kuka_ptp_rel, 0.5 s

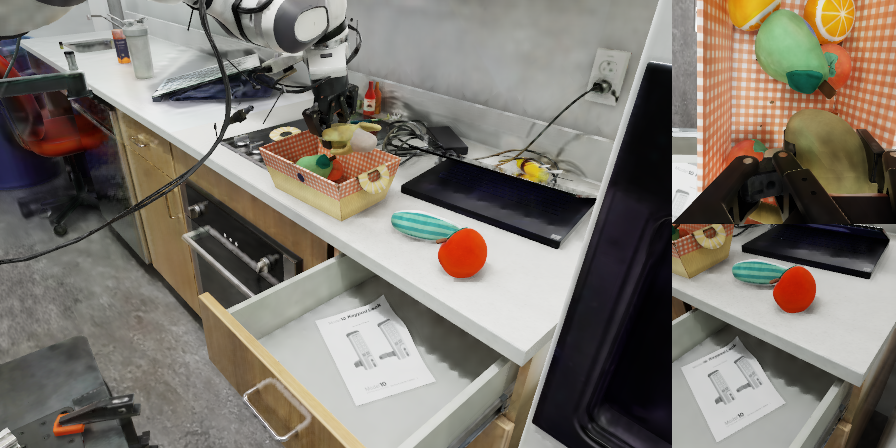R joints 40 47 -26 -72 25 127 90, 741 318 338, 19 11 -97, 96 19 21, 48. Camera 179 -447 695, 51 69 -51, 81 -59 0

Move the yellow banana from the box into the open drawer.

PTP_REL {A1 -0.48, A2 0.07, A3 0.59, A4 0.10, A5 -0.20, A6 0.13, A7 0.05}
GRIP(8.2)
